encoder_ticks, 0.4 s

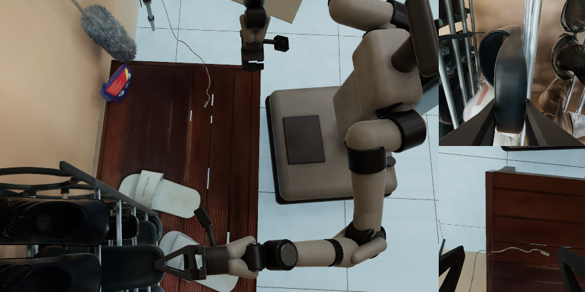R joints -17 82 -15 -142 -20 -47 -87, 354 -191 180, 0 -2 -100, 3 100 -2, 89. L joints -6 55 32 -119 -26 2 -33, 617 419 496, 100 0 2, 2 0 -100, 27. Torso joints 240. Base. Camera 496 389 1304, -2 -25 -97, -100 7 0
1852,2979,1878,436,1826,1513,1061,89,1980,2676,2415,691,1756,2071,1678,27,240,0,0,2048

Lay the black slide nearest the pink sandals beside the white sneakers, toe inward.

1852,2979,1878,436,1826,1513,1061,89,1921,2678,2342,743,1736,2071,1702,0,240,0,0,2048
